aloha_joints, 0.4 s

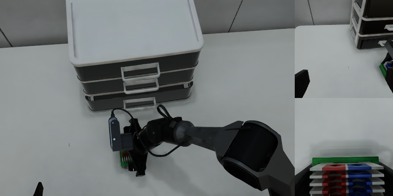R joints 48 121 -65 39 24 -77, 226 62 23, -1 43 -90, 100 4 0, 78. L joints -3 0 -29 -3 62 1, 111 290 280, 86 -10 -50, -10 -99 4, 99. Camera 5 23 950, 39 -4 -92, -9 -100 0
[-0.056, 0.003, -0.511, -0.049, 1.076, 0.026, 1.00, 0.835, 2.118, -1.140, 0.689, 0.411, -1.336, 0.79]

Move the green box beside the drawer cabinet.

[-0.056, 0.003, -0.511, -0.049, 1.076, 0.026, 1.00, 0.826, 2.042, -1.142, 0.591, 0.478, -1.236, 0.70]
